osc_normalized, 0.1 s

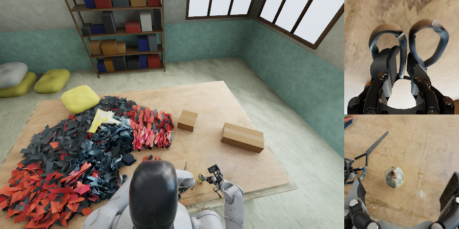R 361 -351 208, 72 39 -57, 48 -88 1, 121. L 310 -154 47, 11 6 -99, 68 73 12, 10. Camera -44 -65 1324, 66 0 -75, 2 -100 1

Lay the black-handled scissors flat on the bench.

[0.000, 0.000, 0.000, 0.000, 0.000, 0.000, -1.00, -0.008, -0.019, -0.023, -0.019, 0.023, -0.021, 1.00]
